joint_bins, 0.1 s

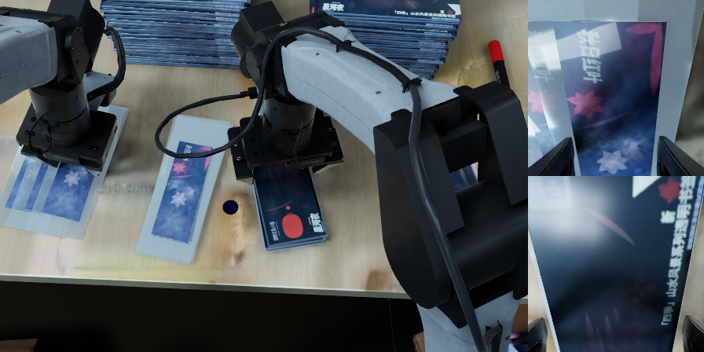R joints 26 124 92 -59 1 13, 363 -52 31, 0 -2 -100, 23 -97 1, 85. L joints -5 116 78 -53 -6 4, 364 219 21, -1 11 -99, -15 -98 -10, 52. Camera -1 -7 714, 46 -3 -89, 3 -100 5

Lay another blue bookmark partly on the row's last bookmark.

128 128 128 128 128 128 179 128 127 129 126 128 128 159
